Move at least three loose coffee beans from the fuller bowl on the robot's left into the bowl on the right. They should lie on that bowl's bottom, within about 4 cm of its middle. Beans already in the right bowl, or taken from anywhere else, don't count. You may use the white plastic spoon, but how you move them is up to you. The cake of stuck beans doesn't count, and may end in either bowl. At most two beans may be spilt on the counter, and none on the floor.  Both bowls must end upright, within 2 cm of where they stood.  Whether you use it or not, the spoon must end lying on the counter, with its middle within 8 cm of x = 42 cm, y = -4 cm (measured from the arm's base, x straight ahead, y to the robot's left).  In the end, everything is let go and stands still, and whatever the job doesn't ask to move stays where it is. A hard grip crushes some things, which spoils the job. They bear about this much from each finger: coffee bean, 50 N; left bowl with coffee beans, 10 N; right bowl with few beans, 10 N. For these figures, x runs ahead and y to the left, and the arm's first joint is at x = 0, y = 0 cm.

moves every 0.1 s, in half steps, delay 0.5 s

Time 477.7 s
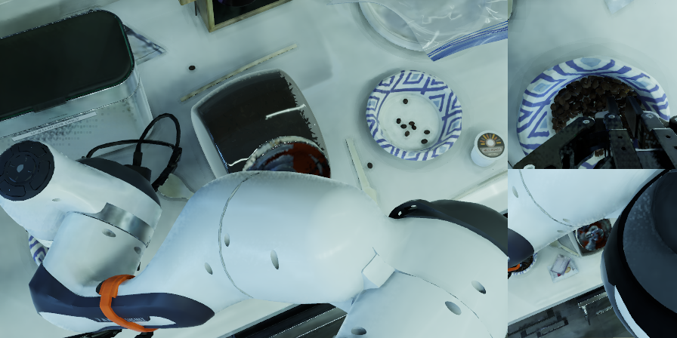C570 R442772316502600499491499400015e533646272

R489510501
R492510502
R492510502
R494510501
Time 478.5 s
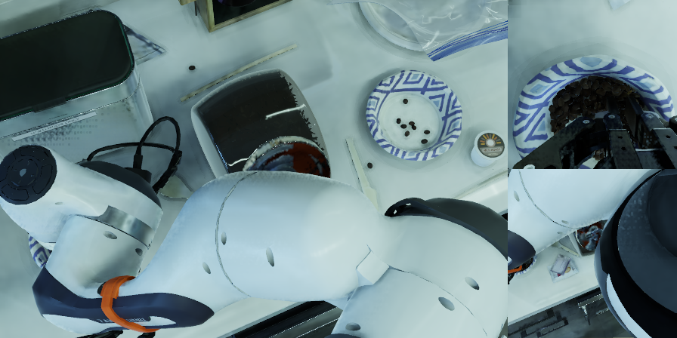C570 R441774317501600500491500400015e533647273

hold
hold
R503498501500498500485
R503498501500498500485
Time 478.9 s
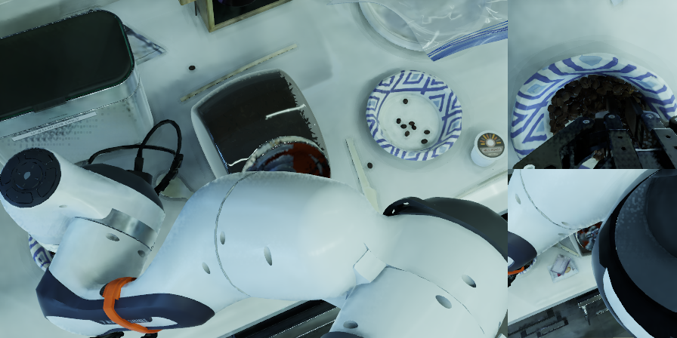C570 R440775317500600500490500400015e533648273

R503498501500498500488
R502498499
hold
hold
R502484499
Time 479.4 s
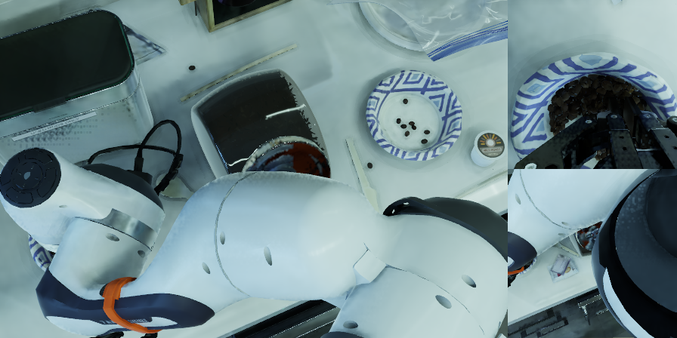C570 R440775317500600500490500400004e533648273

R502472499
R513450495500506500496
R524430490498514501496
R552430478497526499496
R580436467496534497496
R600452459496542496496
R610466451496546496496
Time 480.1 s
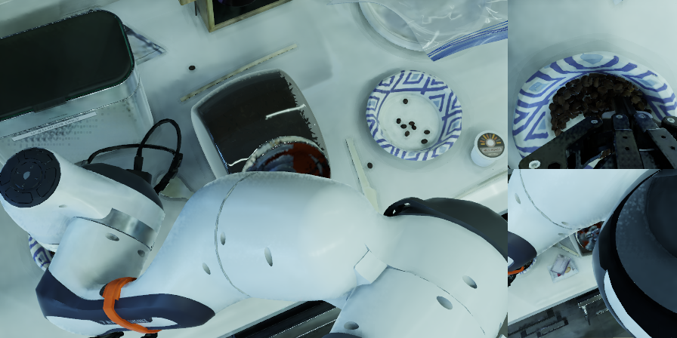C570 R440774317500600501490501400004e533646272

R612478450496550497496
R610484451497552499496
R609488454498556501496
R609490459501556502496
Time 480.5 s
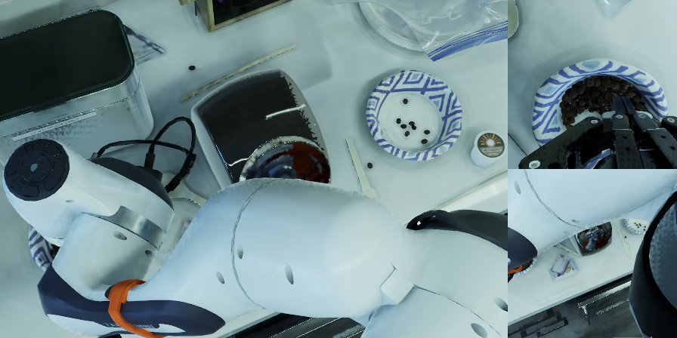C570 R446765316499600501478501403004e538641267

R606490462501558502496
R608490466501558502496
R607488468501556502496
R607488473501554502496
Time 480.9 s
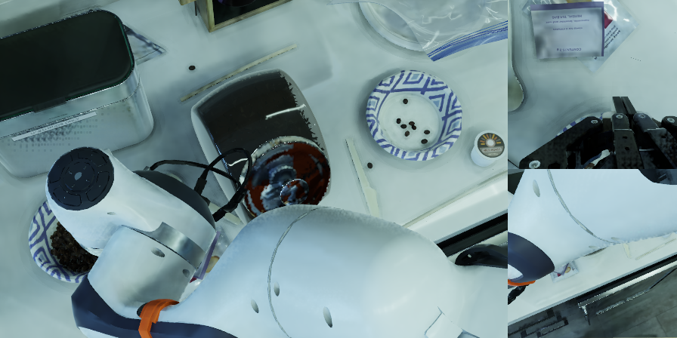C570 R461764311501600500455500410004e544633258

R606488476503552501496
R605488478503550501496
R605490483503546501496
R605490485503542501496
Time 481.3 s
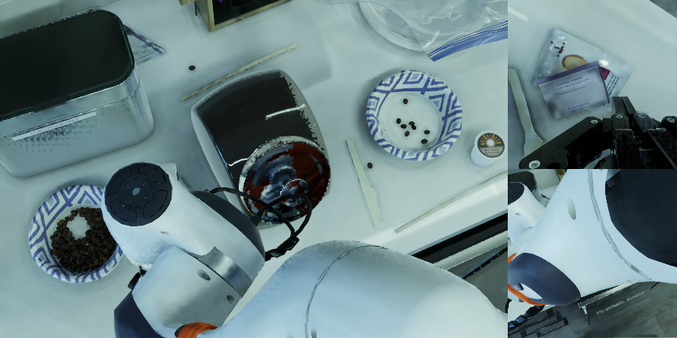C570 R475764307500600499433500426004e549629248

R604490493503532501496
R604490497501524502496
R602492502501514502496
R600492508501506502496
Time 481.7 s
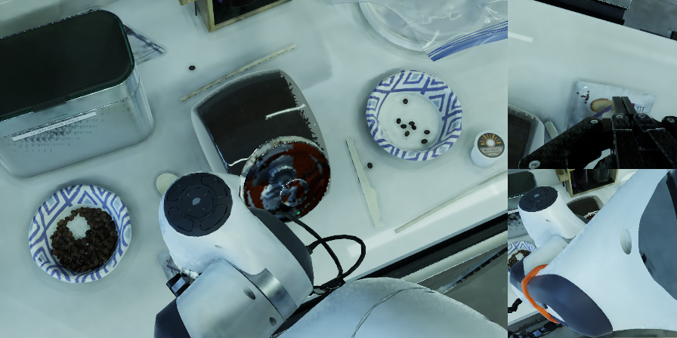C570 R490764305500600499418500443004e554626238

R598492516
R594494522
R591494530
R588494536
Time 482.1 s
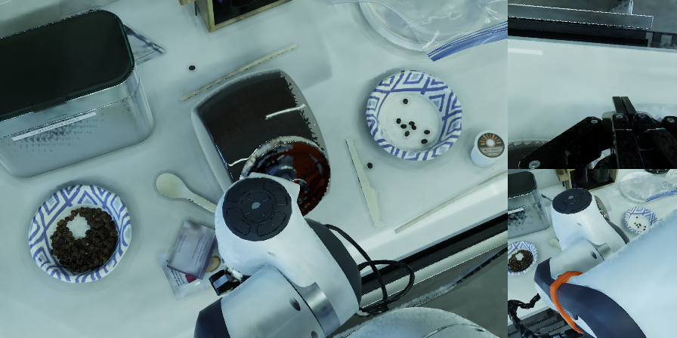C570 R505763305501600500411501455004e558624230

R585496544
R582496551
R579498559
R575498565
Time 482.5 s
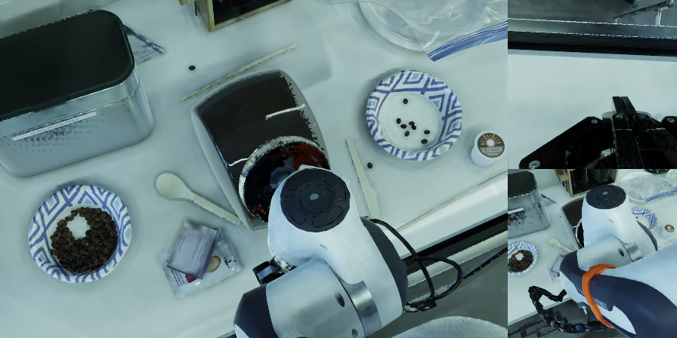C570 R519763308501600500410501457004e561624226

R567500576
R562502583
R558506587
R555510591496496500496
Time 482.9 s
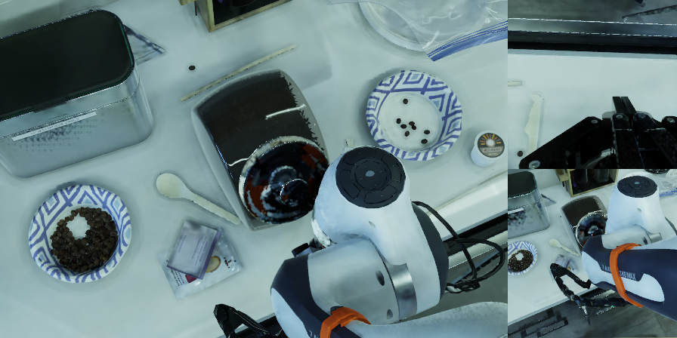C570 R531762314500600501410500457004e562624227

R550512596494496501496
R549512596494496501496
R545512598493496499496
R543510599493496499496
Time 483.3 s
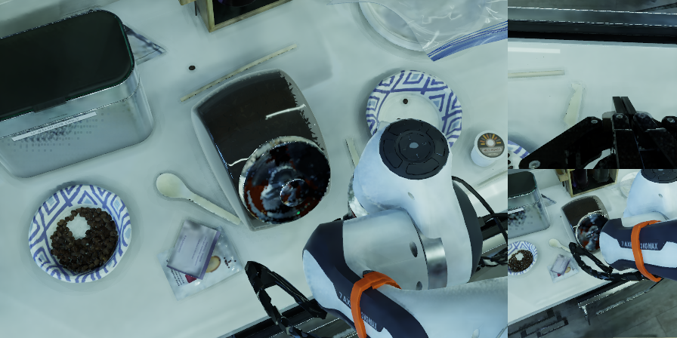C570 R542761324500600503410501457004e563624231

R541510598493496499496
R539510599491496500496
R537512600491494500496
R535512601491494500496
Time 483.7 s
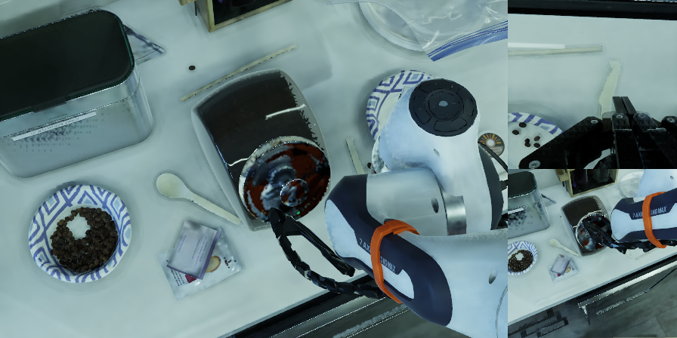C570 R549761336500600503410501457004e564625241

R533518602491496500496
R532522603491496500496
R521522577491496500496
R518532567491496500496
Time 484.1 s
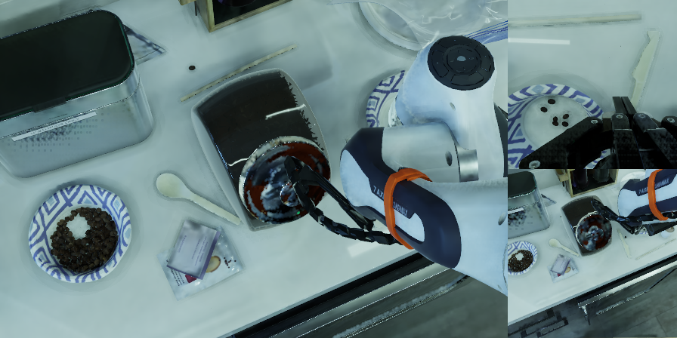C570 R555761349500600504410502457004e565628251

R514538558494496501496
R514538554494496501496
R511542544494496501496
R508542534494496501496
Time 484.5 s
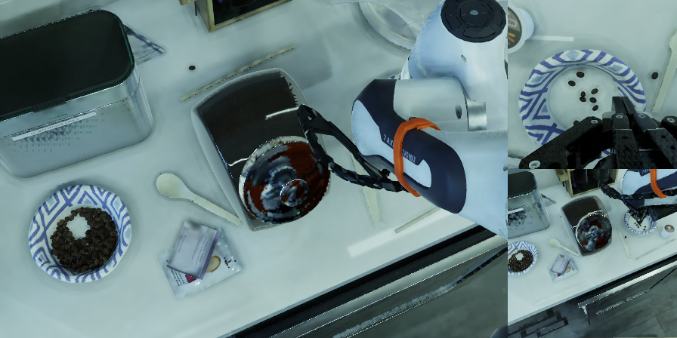C570 R559762363500600503410502457004e566631261

R505540524494494501496
R504536521496494500496
R505528518
R504524516
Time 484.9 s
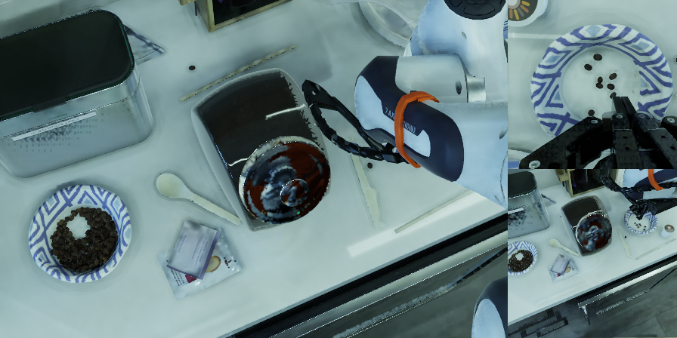C570 R561766369500600502410501457004e566635268

R503524514
R502526513
R502526513
R502522513
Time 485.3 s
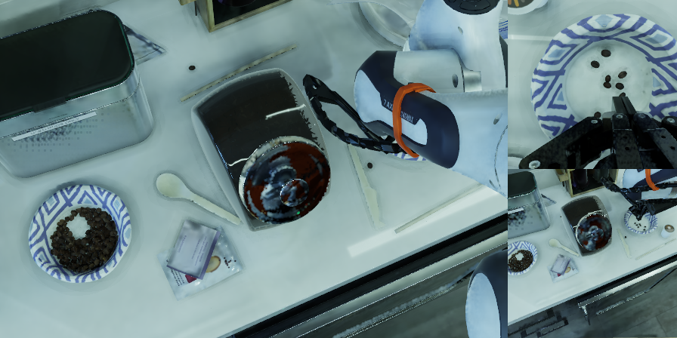C570 R561771371501600501410501457004e567638273

R502518513
R502512513
R502510513
R502508513
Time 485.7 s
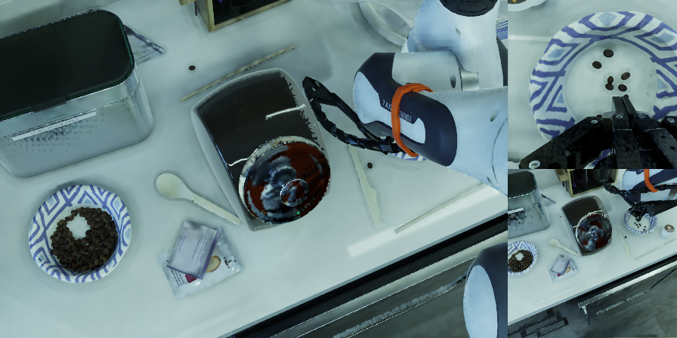C570 R562773371501600501410501456004e567639274

R504508512
R503508510
R501508506
R499504503
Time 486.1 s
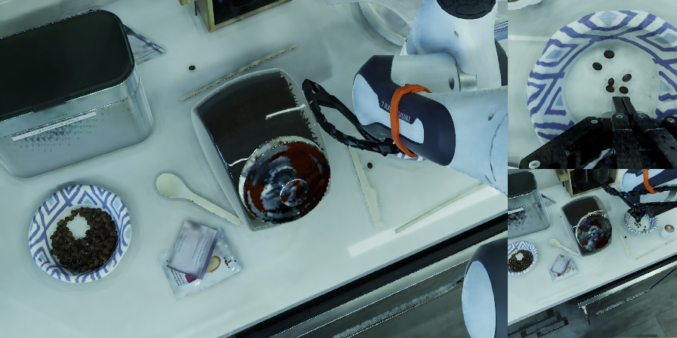C570 R562774371501600501410501456004e567640275

hold
R496498497
R496496497
R498496496
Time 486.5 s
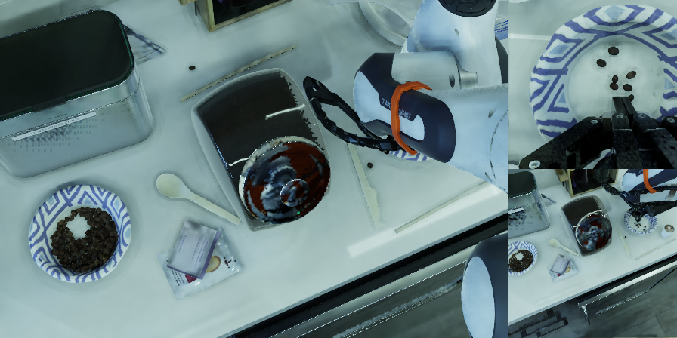C570 R562775373501600501411501455004e567640276

R500498496
R500498496
R500498496
R500498496
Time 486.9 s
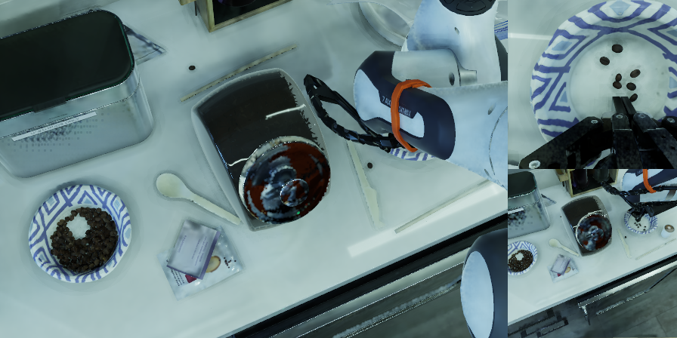C570 R562775373500600501411501455004e567641277

R500498496
R500498496
R501498497
R501496497
hold
R499496498500500500514
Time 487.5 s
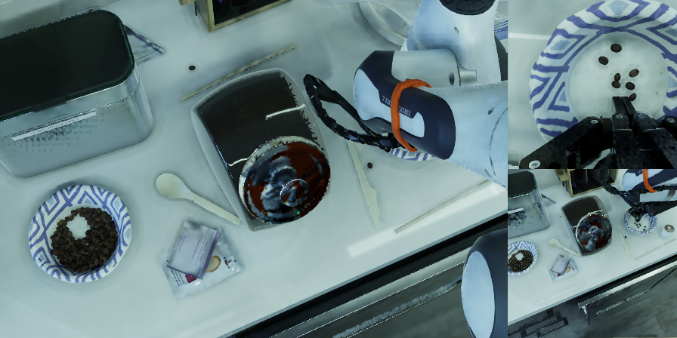C570 R562775373500600500411500455004e567641277

R499496498500500500512
R499476498500500500510
R500456496
R498438479
R495428460
R489440434501502502500
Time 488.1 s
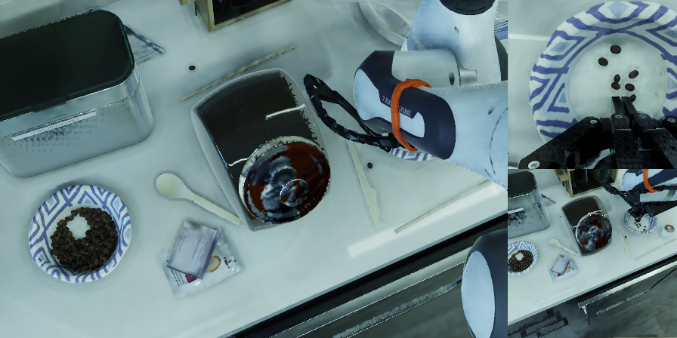C570 R562775373500600500411500455014e567641276

R486454411
R481474395501506502540
R477486388501508502540
R473492388502510504537
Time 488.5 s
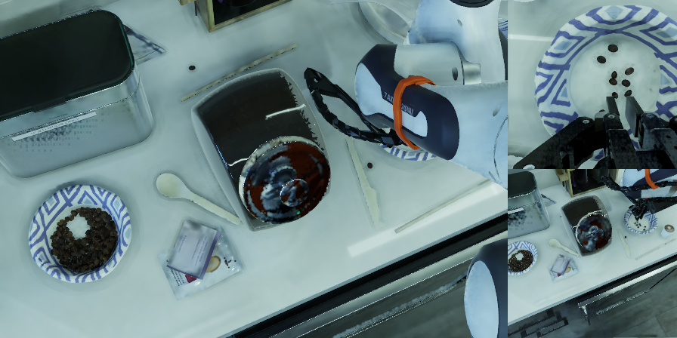C570 R562769372501600500411500455016e567638272

R468496393504512503529
R462498398506514504520
R459498400508514503512
R453498403508514503500
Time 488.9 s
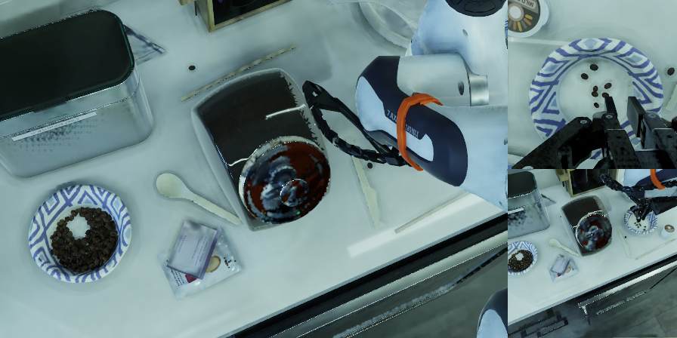C570 R560763360501600498411500454027e566632262

R450496404506514504500
R447496408506516504500
R444494412507516505500
R440496416509522504500
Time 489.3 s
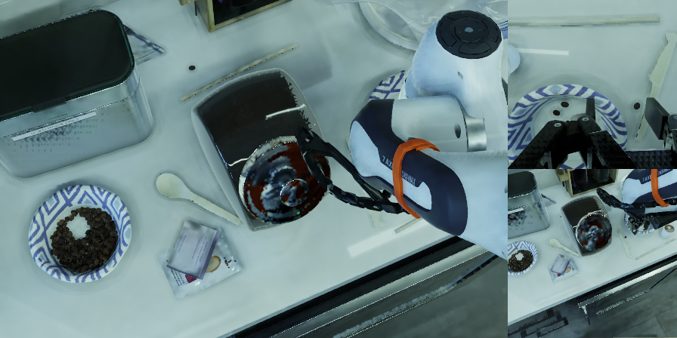C570 R557763346501600497410500456056e565628252

R437496420509528504500
R433496424508536503500
R429496426508542503500
R426496432509548504500
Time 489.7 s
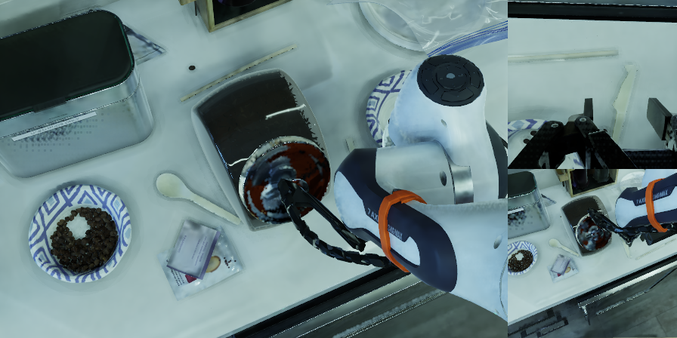C570 R550763332501600496409499459056e564625242

R421496437509550504500
R418496443509554504500
R416496448507556505500
R411496457507558505500
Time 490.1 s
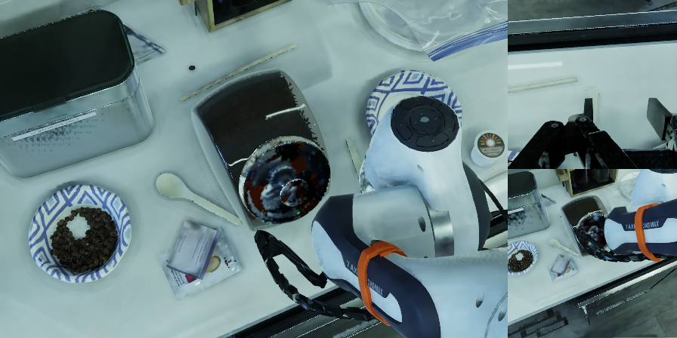C570 R541763320501600496404500471056e562624233

R409498465507558505500
R404498474507560505500
R401500481507560505500
R397500491505560506500
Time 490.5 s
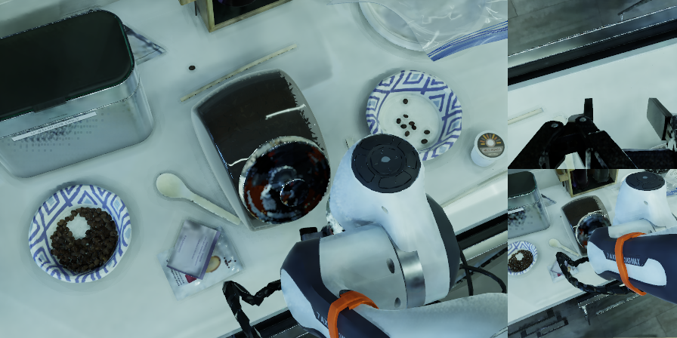C570 R530763311500600497400500494056e561624226

R391498501505562506500
R388502514504562507500
R386506524502562508500
R391508537501560506500
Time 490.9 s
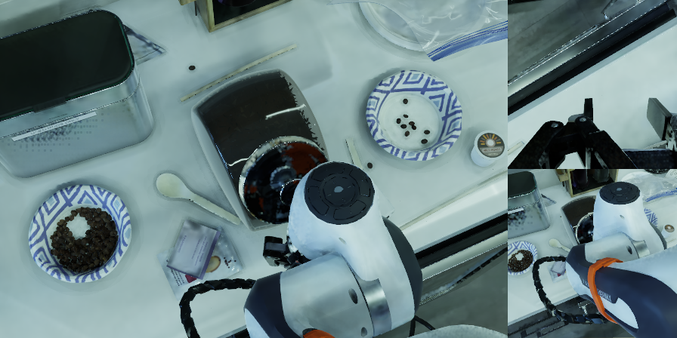C570 R518763306500600499402500520056e559624223

R392510548499560507500
R395512558499560507500
R395514562497560508500
R397514567497560508500
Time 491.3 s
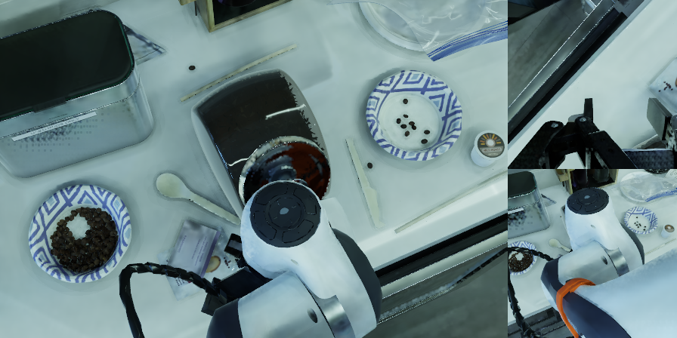C570 R504761304500600502411499546056e556625225

R401514570496558509500
R407514574495556507500
R413514577494554505500
R421516583494552505500
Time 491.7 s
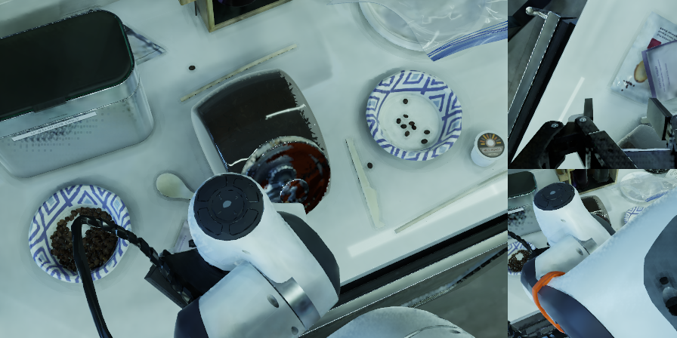C570 R492760310501600505427497568056e554625235

R424518585494550505500
R428520588494546505500
R434522582495542503500
R446522565495532503500
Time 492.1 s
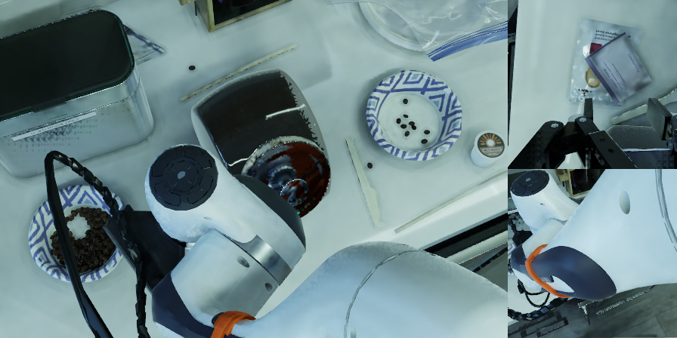C570 R481760320500600506447495584056e552628249

R455532552496526502500
R462536544496522502500
R467538537497520499500
R471538530497516499500
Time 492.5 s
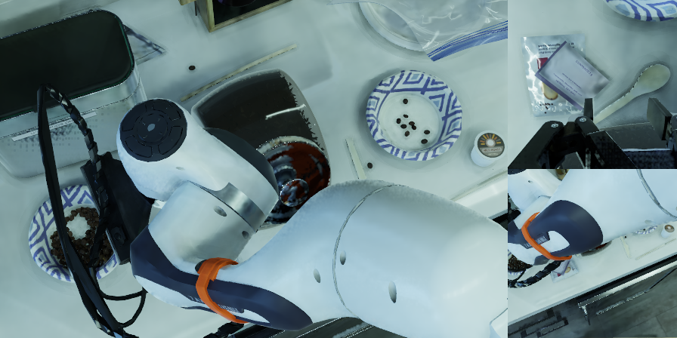C570 R473760332499600505466495594056e551633261

R473532522497514499500
R478532513498510501500
R482532509498508501500
R485534505498508501500
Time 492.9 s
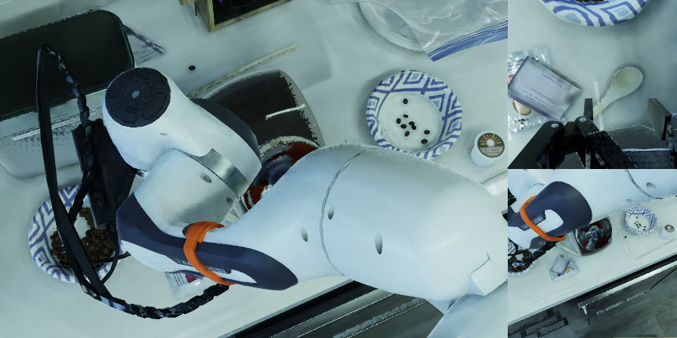C570 R470762339499600505475495597056e549638268

R484536504500506500500
R482538505500506500500
R481534503501506502500
R479528504501506502500
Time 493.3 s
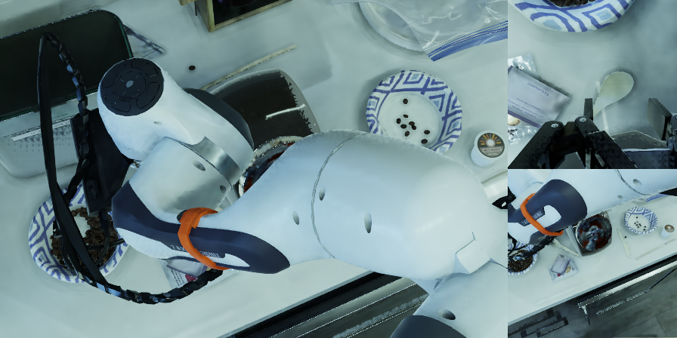C570 R468765342500600504479496598056e547640272

R480522505502506504500
R480518505502506504500
R480518505502506504500
R480518505502506504500
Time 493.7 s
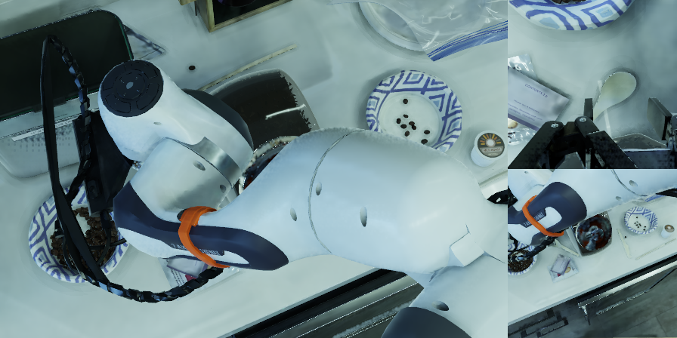C570 R469767342501600503479497598056e547641273

R482516505
R487512505
R493506504
hold
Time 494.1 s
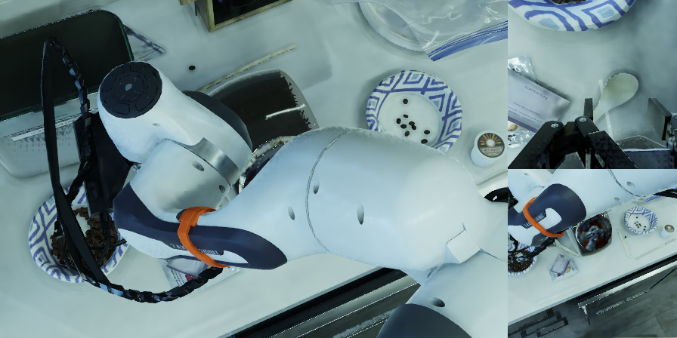C570 R469768342501600503480497598056e546642274

hold
hold
hold
R503498496
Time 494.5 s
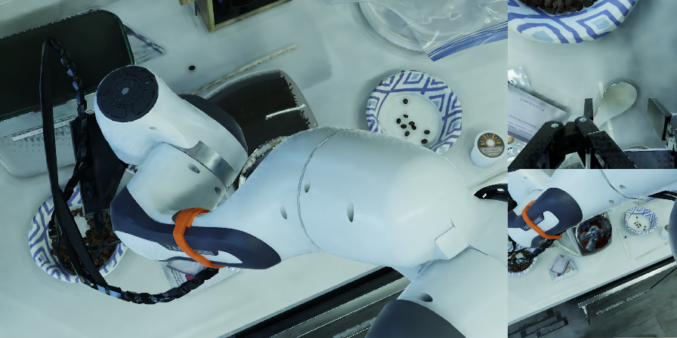C570 R466770342500600503482496598056e545643275

R503498496
R503498496
R503498496
R503498496
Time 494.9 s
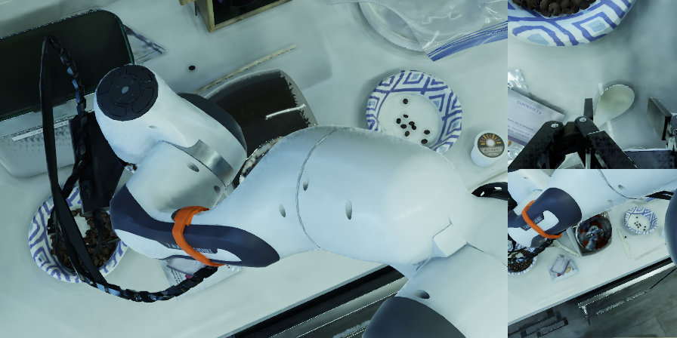C570 R466770343499600504482496598056e545644275

R503498496
R502510499
R500520500
R500528500
R497532499
R497534499
R497532499
R498528501
R498526501
R496522502
R496520502
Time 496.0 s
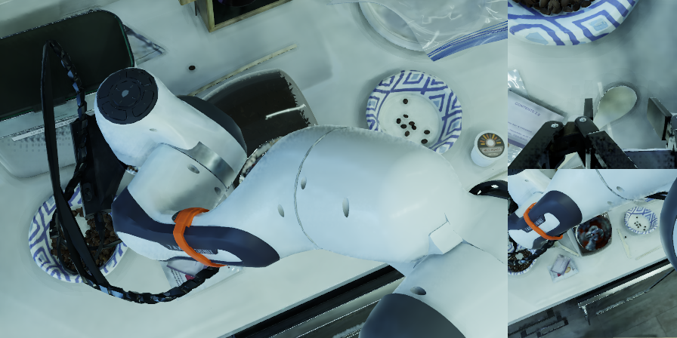C570 R466773342500600504482496598056e544644276

R496516502
R497512504
R497510504
R497508504
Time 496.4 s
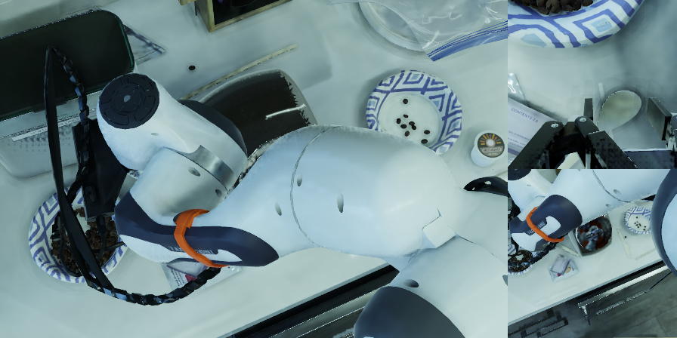C570 R466776342500600504482496598056e544646277

R496508502
R498506501
R498504501
hold
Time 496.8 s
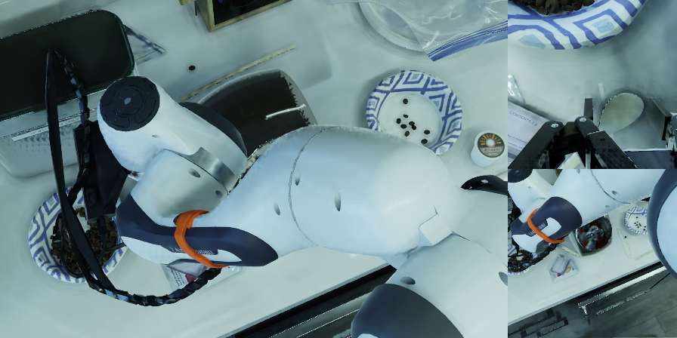C570 R466777342500600504482496598056e543646278

hold
hold
hold
R499498503500498500460
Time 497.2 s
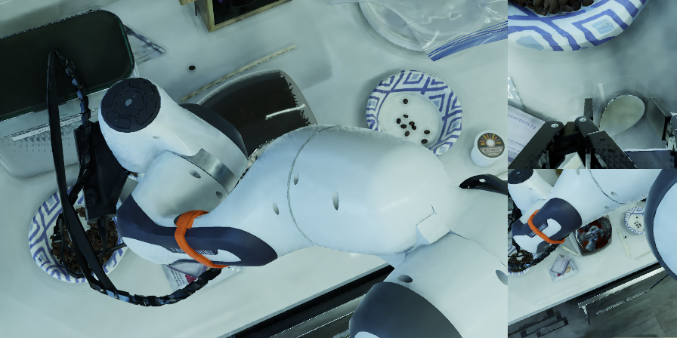C570 R466778342500600504482496598056e543646278

R498498501500498500460
R500500500500498500460
R500500500500498500460
R502500499497498499461
R502500499497498499461
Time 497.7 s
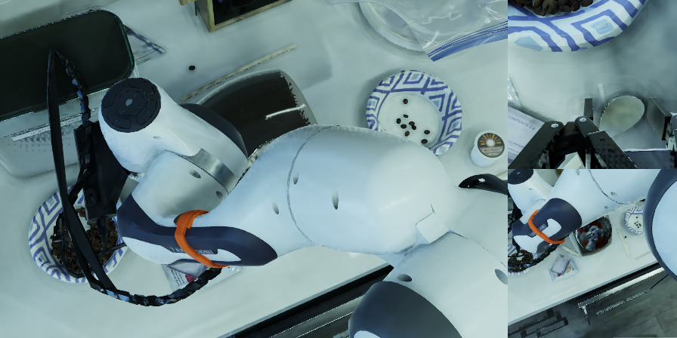C570 R466778343499600504482496598053e543647278

R495486494497498499461
R488472486
R491450473
R496430462
